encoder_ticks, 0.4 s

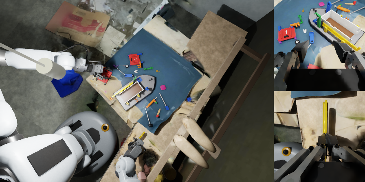R joints 30 31 -110 123 113 -9 43, 342 -225 41, 32 6 -95, 24 -97 2, 5. L joints 13 -8 51 -108 -61 8 13, 463 259 140, 55 -53 -65, -70 -71 -2, 59. Camera 463 -40 1087, 8 11 -99, 81 -59 0
2384,2397,797,3444,3339,1950,2541,5,2201,1961,2625,816,1359,2136,2195,59

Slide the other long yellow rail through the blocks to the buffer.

2337,2497,857,3461,3422,2031,2634,0,2201,1961,2625,816,1359,2136,2195,60
